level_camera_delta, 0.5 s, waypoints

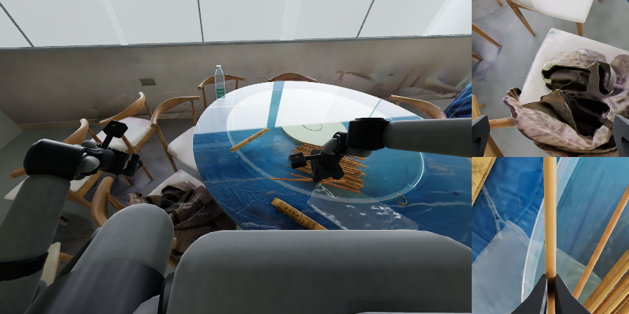R 275 442 323, 1 100 0, 5 0 100, 5. L -361 386 357, -4 76 65, 96 21 -18, 89. Base. Camera 549, 0 72 70, 100 0 0

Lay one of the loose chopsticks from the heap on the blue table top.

R373506541500513501495
